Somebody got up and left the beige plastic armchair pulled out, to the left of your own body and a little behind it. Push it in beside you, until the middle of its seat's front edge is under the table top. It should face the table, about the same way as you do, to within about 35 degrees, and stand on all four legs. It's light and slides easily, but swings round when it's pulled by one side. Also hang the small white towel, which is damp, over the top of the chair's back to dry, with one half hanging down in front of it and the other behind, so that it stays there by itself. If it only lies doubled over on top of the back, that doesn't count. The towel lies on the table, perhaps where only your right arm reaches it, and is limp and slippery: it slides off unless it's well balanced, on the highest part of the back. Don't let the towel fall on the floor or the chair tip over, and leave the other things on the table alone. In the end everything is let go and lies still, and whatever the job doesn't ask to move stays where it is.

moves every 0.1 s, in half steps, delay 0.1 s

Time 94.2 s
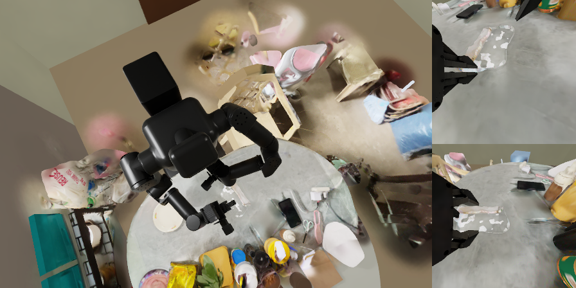C575 R523831244547586520427551454061e430788267 L517850274533588467437547562009e567764304

R506508536506490513500 L494498491498508499491
R501506529505492510500 L500500496
R498500515502496504500e493498481
R494498506e485498482 Le501494491
R486502496 Le501494491
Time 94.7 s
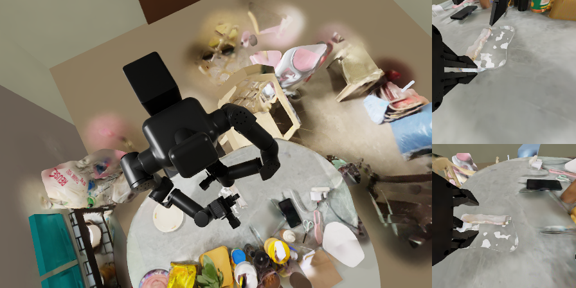C575 R526832251540588525426547452061e432787263 L515850273532588465440547564009e566762300

R490498501
R491500499
R492500498
R494500499
hold
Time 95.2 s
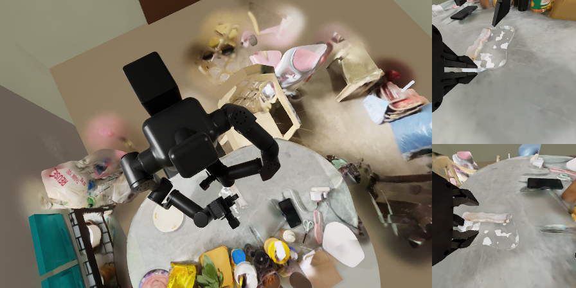C575 R525832251539588525426547452061e431787263 L516849273532588465440547565009e566761299

hold
hold
R512518515
R525536527
R529542537e506496487
R527544536e502494478
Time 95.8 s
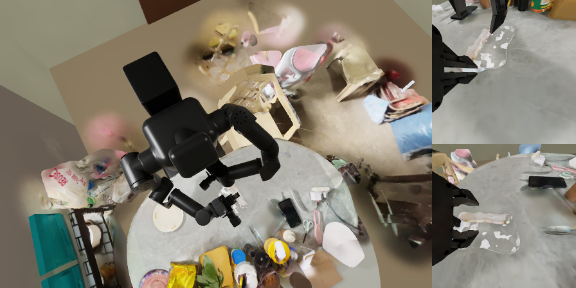C575 R530837256540588526426548453061e432787263 L516849273532588465440547565009e566761299

R513542517
R507532511
R505516503
R503504502e499496483
R504498500e498496485
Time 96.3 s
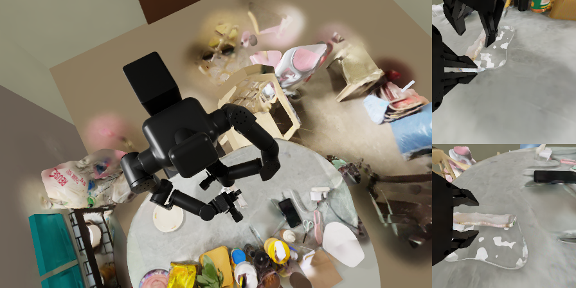C575 R532844258540588526426547452061e432787260 L516849273532588465440547565009e566761299

hold
hold
R502504501
R502508501
R500508500e492494474
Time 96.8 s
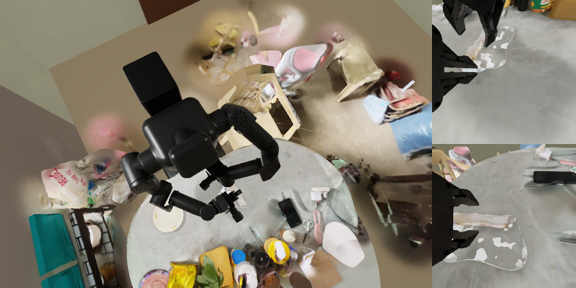C575 R532845258539588525426547451061e432786258 L516849273532588465440547565009e566761299

R500508500e490492466
R496512495
R498508499
R500508500
R500512500e496490472
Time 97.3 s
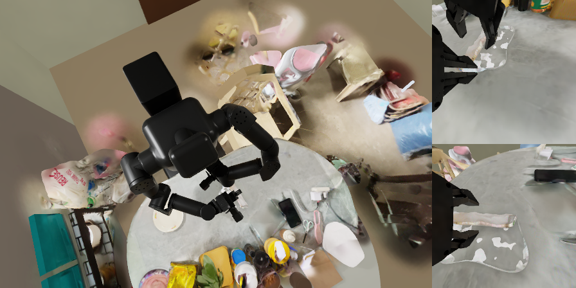C575 R532847258539588526426547451061e430785254 L516849273532588465440547565009e566761299

R500508500e495490466
R494510494
R499512497
R498510499
R500500500500500500500
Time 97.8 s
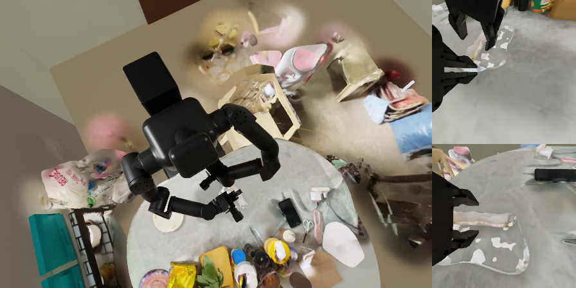C575 R532848258540588526427548451061e430784251 L516849273532588465440547565009e566761299

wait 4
R505500503
R512500507501500503500
R516498512
R519498514e513492487
R517496510e510490480
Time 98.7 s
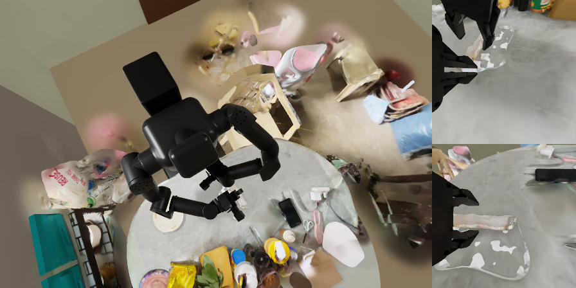C575 R535847261539588527426547452061e432784250 L516849273532588465440547565009e566761299

R511494505
R510492506
R514488508
R517484510
R520482513e509490482
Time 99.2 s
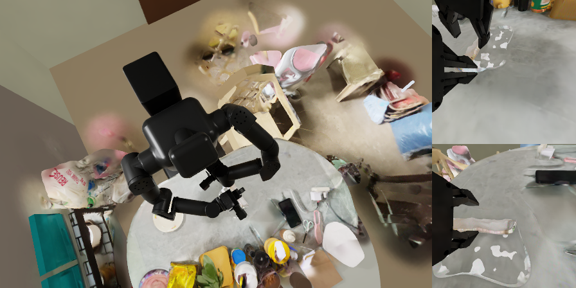C575 R537846261538589526426546451061e434783248 L516849273532588465440547565009e566761299

R521482515e511488478
R514488508
R509494505
R505496503
R505496503
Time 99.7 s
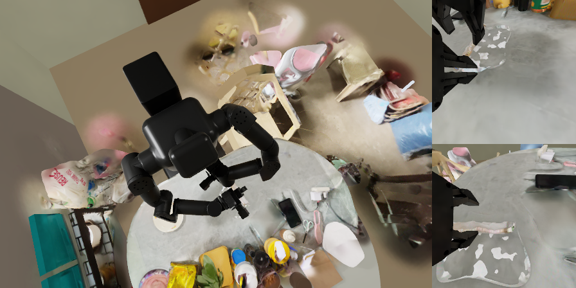C575 R539844263538589526426546451061e436781246 L516849273532588465440547565009e566761299

R505496503
R505496503
R505496503
R505496503
R507492504506500501500
R509488505511500502500
R515486507512500503500
R515486507513500506500
R521488508513500506500e532480478
R524490510512500507500e536476475
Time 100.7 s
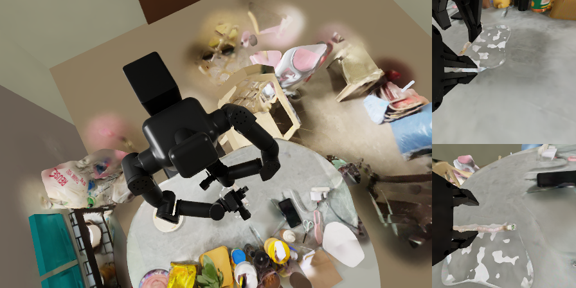C575 R542841264535586536423549458061e441779245 L516850273532588465440547565009e566761299

R523498509504498505500
R525502513
R523508512
R523512512
R520514510e526484492
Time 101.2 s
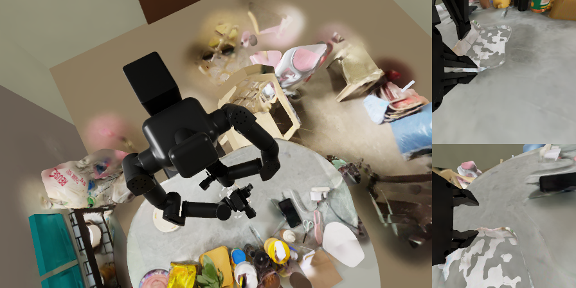C575 R548841268533586539423549458061e448776243 L515849273532588465440547565009e566761299

R519514507e523482489
R509508501
R503502499
hold
hold
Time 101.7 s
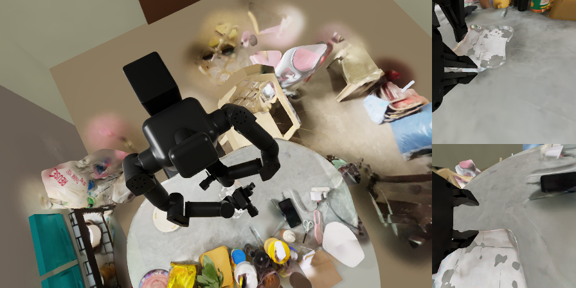C575 R550843269533586538423548458061e451774243 L515849273532588465440547565009e566761299

hold
hold
R516496505493498489500
R529492513487496476500
R527470514489496477500
R520452505493496481500
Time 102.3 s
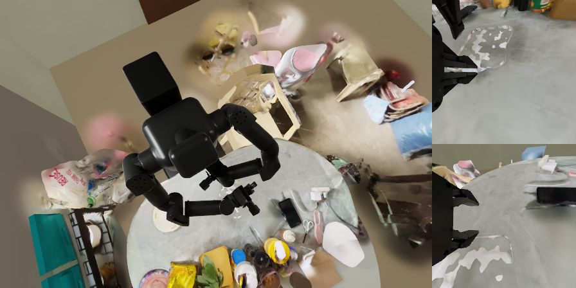C575 R555840271543584533430554453061e449774241 L515849273532588465440547565009e566761299

R499434471494502487500e465494465
R476426440494508491500e445492452
R451442416489510491500
R439456411488514488500
R430468408490516489500
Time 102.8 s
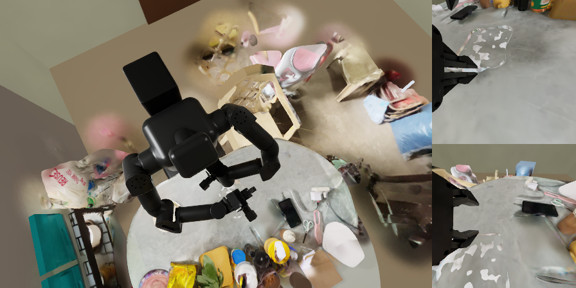C575 R548824256553582523433557453061e435773234 L515849273532588465440547565009e566761299

R430468412490514489500
R429470409487516487500
R429474409487516487500
R423486411485514486500
R423494408482514484500e401488512
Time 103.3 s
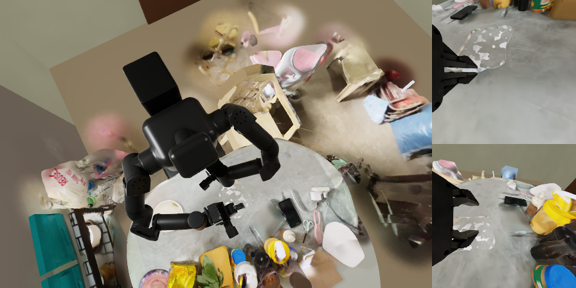C575 R530817232565576505434560455061e409770229 L515849273532588465440547565009e566761299

R419500410481516486500e403486520
R421500414482516487500
R420498413481514486500
R419498410481514486500
R428502426486514489500
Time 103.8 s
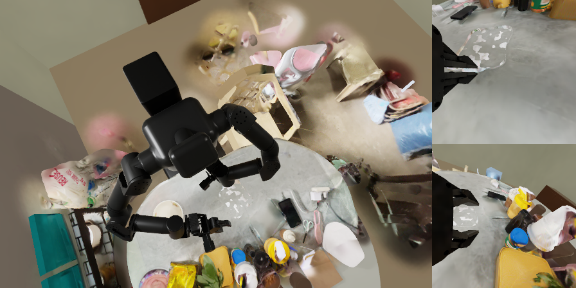C575 R511815208575564483437561452061e388764232 L515849273532588465440547565009e566761299

R440502437487512490500e451480522
R456502457491506492500e465488519
R464504466493506496500
R481502481
R491504495
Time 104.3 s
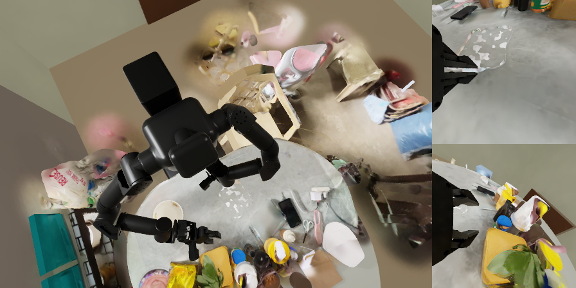C575 R501815198577557473438561451061e379760234 L515849273532588465440547565009e566761299

hold
hold
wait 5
L509484501504494500491
L518468502506488501491
L532442494506482501491
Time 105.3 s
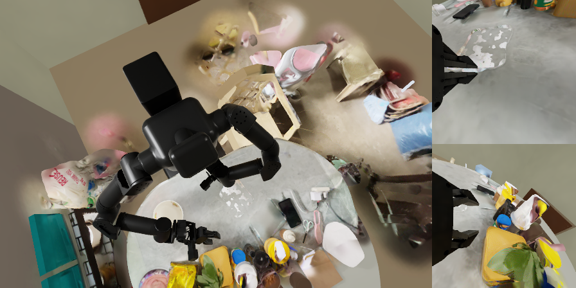C575 R501815197577557473438561451061e378760235 L517848274533589469438545564009e568759299

L542426497509478501491e542430481
L546418493508476502491e544408471
L554416493507478500491
L555420498507476500491
L555424503507474504491e544414516
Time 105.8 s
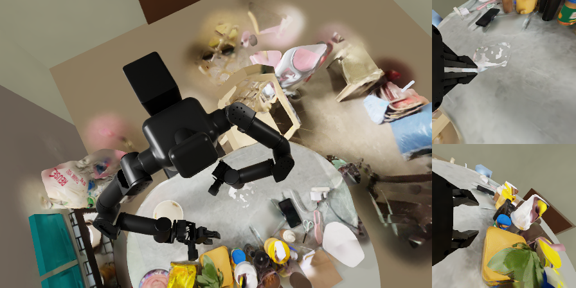C575 R501815197577557473438561451061e378760235 L528828276536593488423536553009e579741299

L556426508506474506491e548410532
L563428513504474505491
L561432519503472507491
L560432520504472509491e538418568
L559432522504474509491e531414568
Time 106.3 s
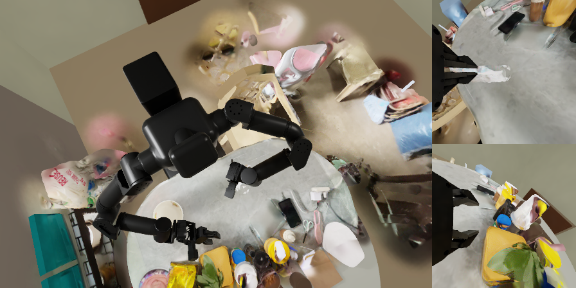C575 R501815197577557473438561451061e378760235 L541811283528596504409525534009e589723311

L566430519504474505491
L556438520504476505491
L549446516501478506491
L541458513502482504491e503456549
L534464509502484504491e500456535
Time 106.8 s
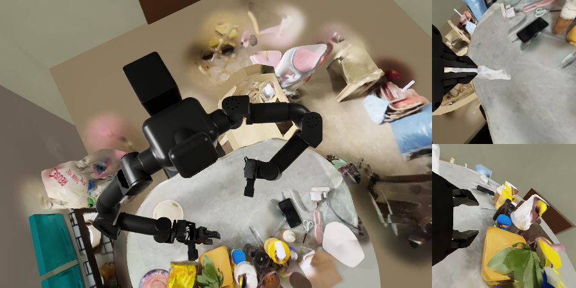C575 R501815197577557473438561451061e378760235 L554797288520597513403518516009e594710328

L529470506502488501491
L521478504500492500491
L511490502
L504496500e499488502
Le498488499
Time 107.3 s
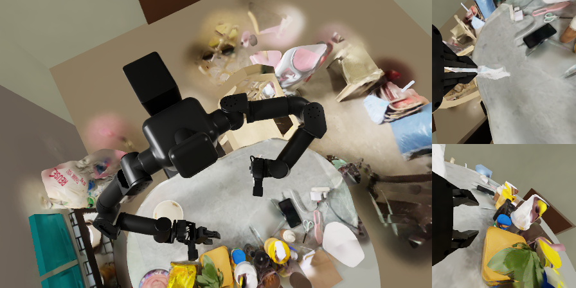C575 R501815197577557473438561451061e378760235 L558792290518597515402517510009e594705333

hold
hold
hold
hold
hold
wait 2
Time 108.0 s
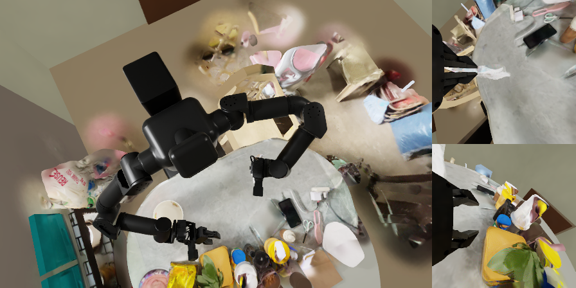C575 R501815197577557473438561451061e378760235 L558792290519597515402517510009e594704332

hold
hold
hold
hold
hold
hold
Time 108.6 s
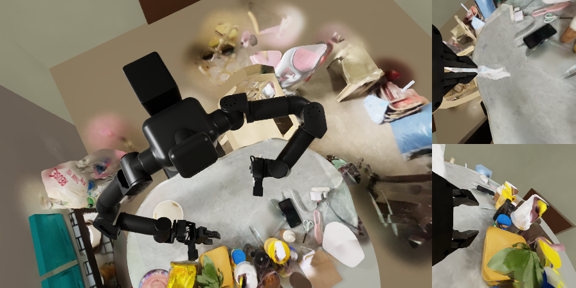C575 R501815197577557473438561451061e378760235 L558792290519597515402517510009e594704332

hold
hold
hold
hold
hold
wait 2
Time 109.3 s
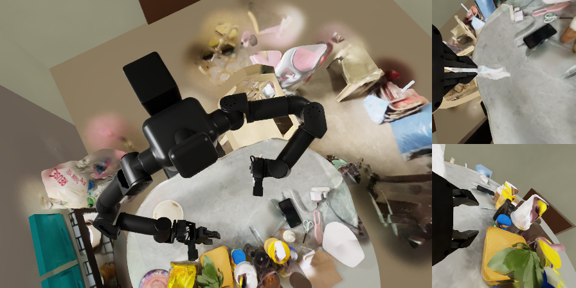C575 R501815197577557473438561451061e378760235 L558792290519597515402517510009e594704332

hold
hold
hold
hold
hold
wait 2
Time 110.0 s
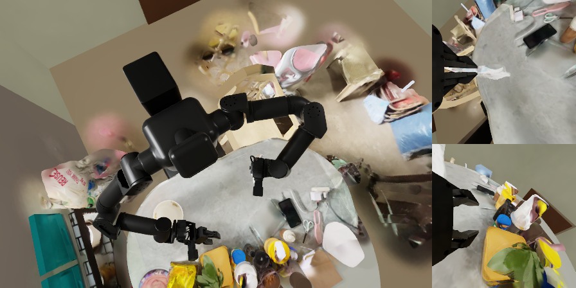C575 R501815197577557473438561451061e378760235 L558792290519597515402517510009e594704332

hold
hold
hold
hold
hold
hold
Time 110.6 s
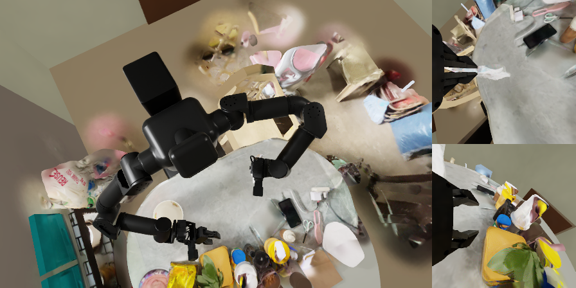C575 R501815197577557473438561451061e378760235 L558792290519597515402517510009e594704335

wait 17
L512496507499494502491
L523492516501488503491
L541486530500480504491
L552480537497476505491
L567474548496468507491e486522611
L578470557495462509491e474542618
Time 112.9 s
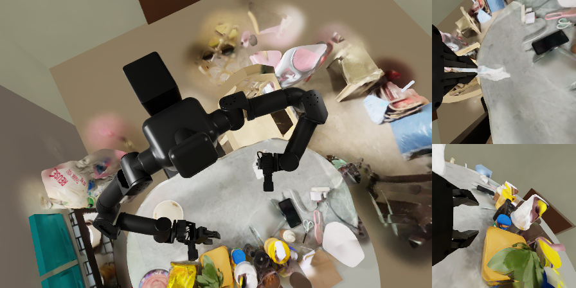C575 R501815197577557473438561451061e378760235 L568788299511598518401513494009e593708349

L584468554495462509491
L549482528494476506491
L552480518503478507491
L540480511504486505491
L530486497498494496491
